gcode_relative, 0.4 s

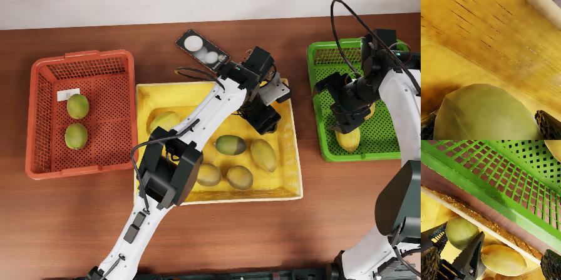R 380 -250 145, 14 30 -94, -84 -47 -27, 80. L 406 -125 37, -6 -43 -90, -83 -49 28, 65. Camera 41 24 898, 35 0 -94, -4 -100 -1

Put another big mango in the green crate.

T1 G91 G1 X-4.5 Y17.1 Z-0.4 A-0.1 B0.1 C0.1 S81.3
T2 G91 G1 X6.8 Y-3.2 Z16.9 A0.2 B-0.1 C0.0 S60.1
